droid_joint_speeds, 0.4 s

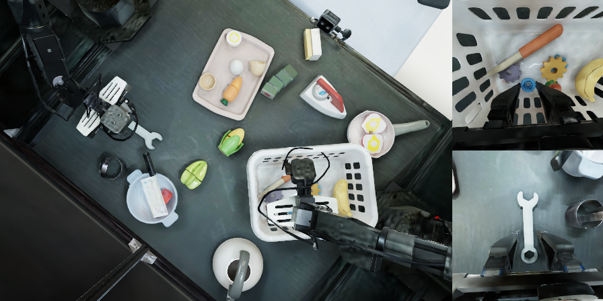R joints -58 2 49 48 32 -98, 211 -232 14, -2 46 -89, 100 4 0, 36. L joints 26 -1 43 -3 47 74, 122 220 26, -3 -3 -100, -69 73 0, 32. Camera 159 42 757, -7 -5 -100, -62 78 0

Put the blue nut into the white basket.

[-0.02, 0.01, -0.01, 0.02, 0.04, -0.05, 1.00, 0.01, 0.00, 0.00, -0.01, -0.01, 0.01, 0.25]
